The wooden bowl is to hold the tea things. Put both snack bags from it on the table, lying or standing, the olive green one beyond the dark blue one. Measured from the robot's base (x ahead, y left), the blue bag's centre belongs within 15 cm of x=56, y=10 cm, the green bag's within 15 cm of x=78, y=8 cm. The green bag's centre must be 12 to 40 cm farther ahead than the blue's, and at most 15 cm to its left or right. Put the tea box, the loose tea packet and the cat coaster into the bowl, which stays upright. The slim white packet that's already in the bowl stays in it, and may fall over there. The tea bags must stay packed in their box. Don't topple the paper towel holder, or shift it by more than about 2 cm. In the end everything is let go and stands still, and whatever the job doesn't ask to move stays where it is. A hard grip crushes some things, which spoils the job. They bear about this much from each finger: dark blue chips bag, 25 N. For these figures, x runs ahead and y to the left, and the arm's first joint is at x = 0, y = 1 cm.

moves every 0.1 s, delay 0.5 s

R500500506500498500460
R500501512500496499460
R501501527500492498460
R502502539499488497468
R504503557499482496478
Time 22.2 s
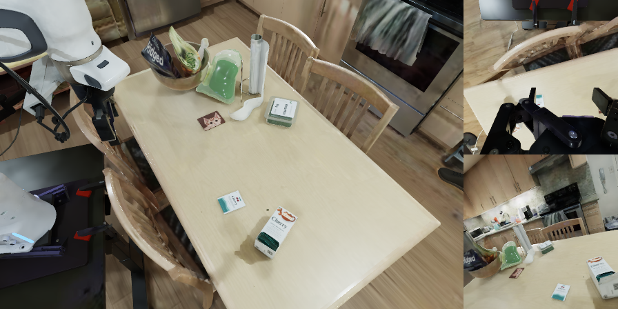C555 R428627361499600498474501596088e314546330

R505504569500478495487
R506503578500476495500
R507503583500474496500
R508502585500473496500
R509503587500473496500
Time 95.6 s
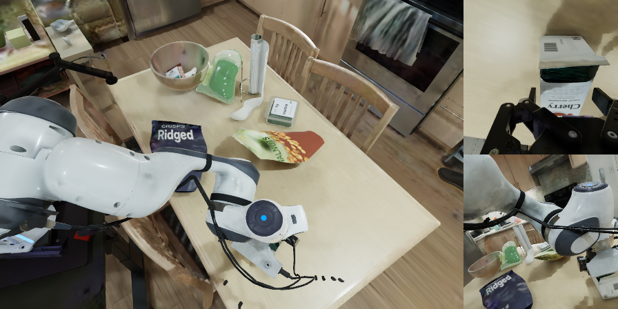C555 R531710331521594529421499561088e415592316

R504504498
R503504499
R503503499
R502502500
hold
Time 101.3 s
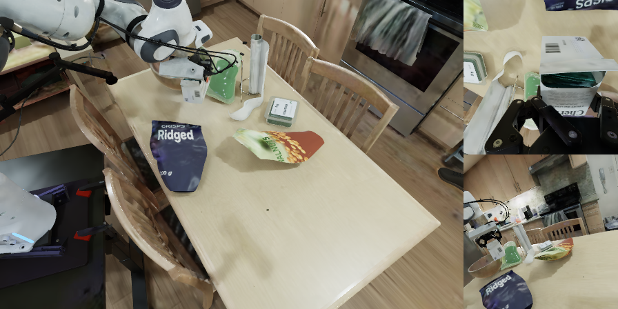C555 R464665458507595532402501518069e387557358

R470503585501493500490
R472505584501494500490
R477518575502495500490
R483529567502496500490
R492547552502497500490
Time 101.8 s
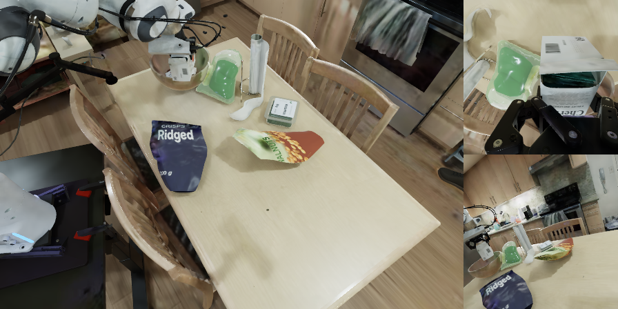C555 R449664488505594533400503508069e388564371

R499558541
R505559529
R508555524
R509544519504500500490
R508536516504500500490
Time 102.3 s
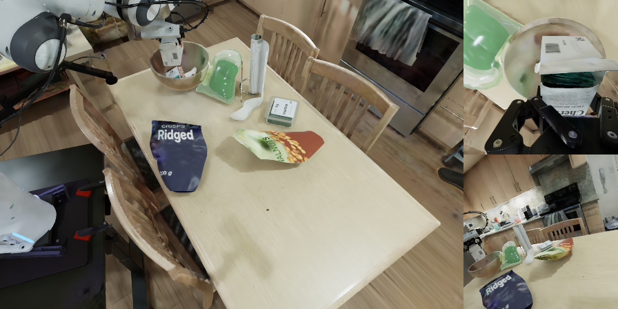C555 R436669514503594533400503500069e388577387

R506526514504500499490
R505519513504500499490
R504510512504500499490
R504506511503500499490
R504504509503500499519
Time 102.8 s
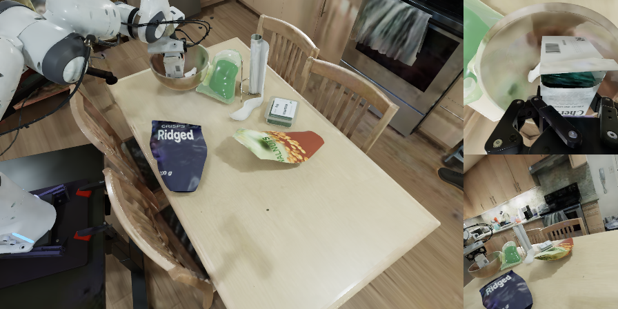C555 R435690520501595531400502499069e390591395

R504504508503500499519
R504504508503500499519
R503504508503500499511
R502503507
R501503505
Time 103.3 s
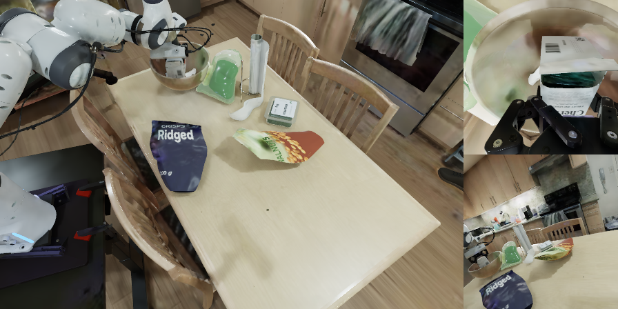C555 R435695521501595532400502499069e391596397

R501501503
hold
hold
hold
hold
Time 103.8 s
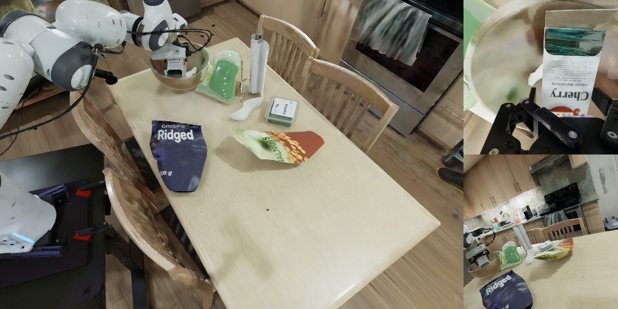C555 R436696522502594534400502500087e391597398

hold
hold
hold
hold
hold
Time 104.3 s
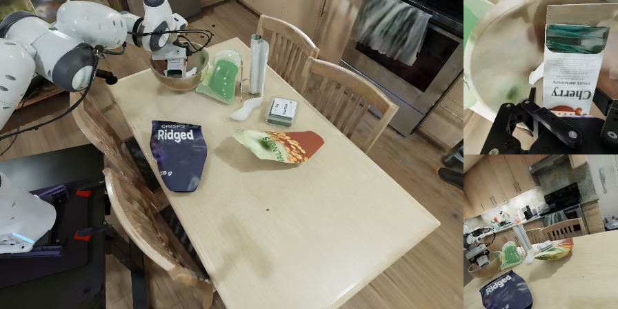C555 R436696523502594535400503500087e391598398

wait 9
R499493496
R499487494
R498471489
R498458483
R496443476
R493433471
R489430467498500503500
R487431466498499503500
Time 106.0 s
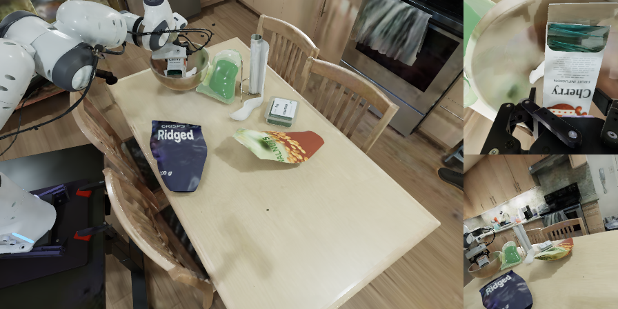C555 R437694523503594535400503499087e391596397

R486442468498499503500
R486452471498499503500
R487467477498499503500
R488477482499499504500
R489488488499499504500
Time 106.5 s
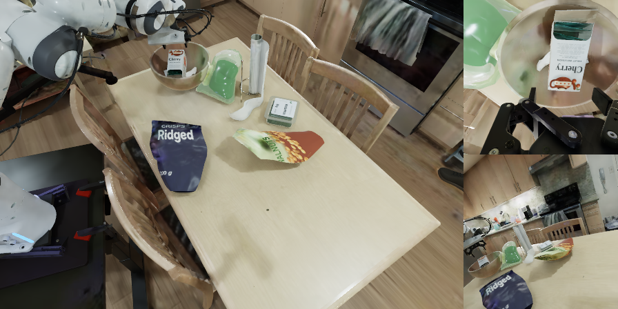C555 R439674519505593536400506500087e389584391

R490494492500499503500
R491497494500499503500
R491498496500499503500
R492497497500499503500
R493496497501500503500
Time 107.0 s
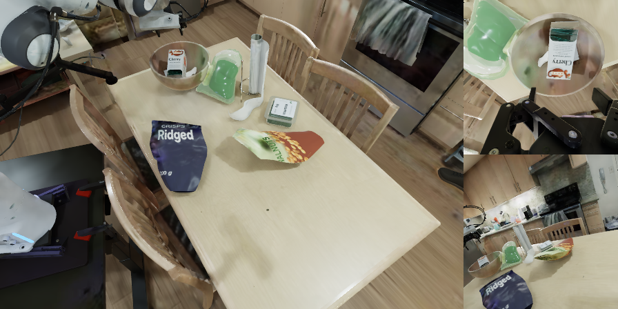C555 R438658512505594535400505499087e386572384

R494496497
R496497497
R498498498
hold
hold
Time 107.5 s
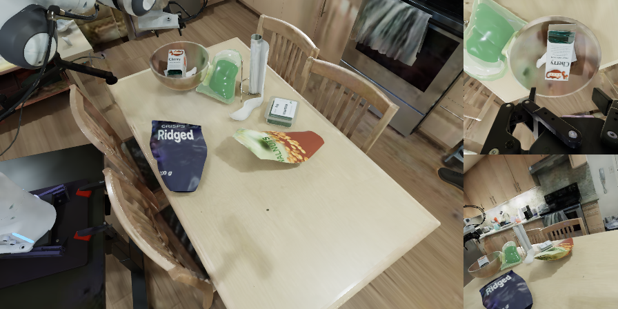C555 R437658511504594534400505499087e386571383

hold
hold
hold
hold
hold
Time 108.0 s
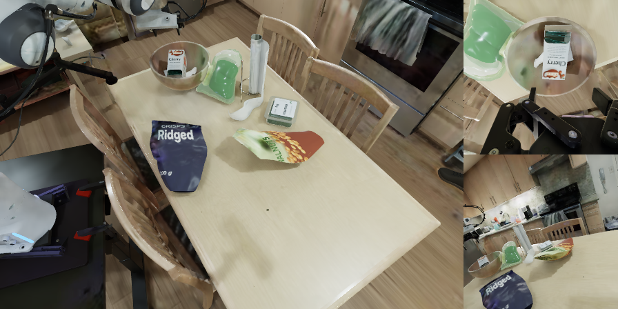C555 R435656510502594535400503499087e386570382

hold
hold
hold
hold
hold
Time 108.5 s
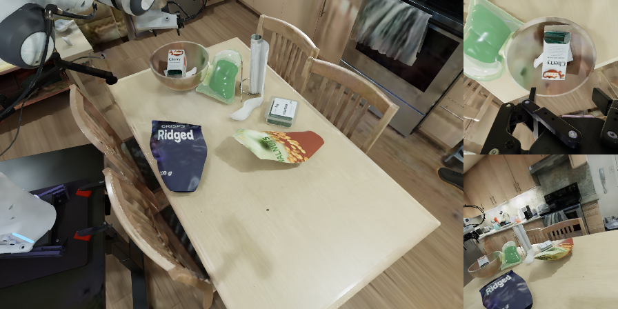C555 R435656510502594535400503499087e386570382

hold
hold
hold
hold
hold
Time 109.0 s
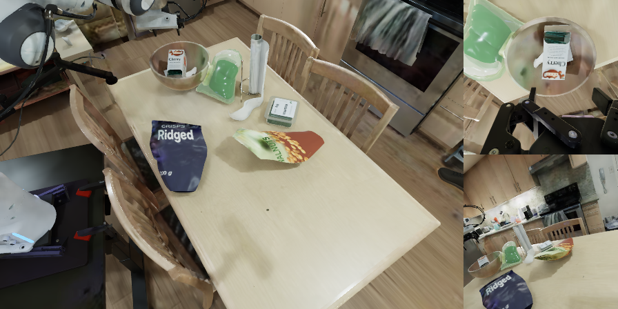C555 R435656510502594535400503499087e386570382

done
